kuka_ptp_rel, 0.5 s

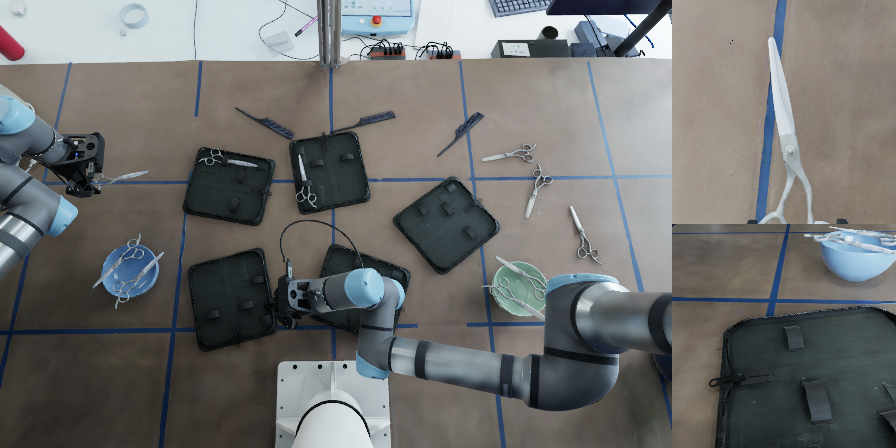R joints 12 -43 61 -13 104 -1, 252 156 20, -5 76 -65, 100 5 -1, 0. L joints -64 -103 -79 -113 -130 49, 576 602 77, 0 0 -100, -100 -8 0, 56. Camera 149 1 1041, 29 -1 -96, -3 -100 1

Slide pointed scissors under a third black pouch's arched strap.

R: GRIP(0.0)
L: PTP_REL {A1 -0.12, A2 0.05, A3 -0.16, A4 0.20, A5 -0.05, A6 0.14}
L: GRIP(48.3)
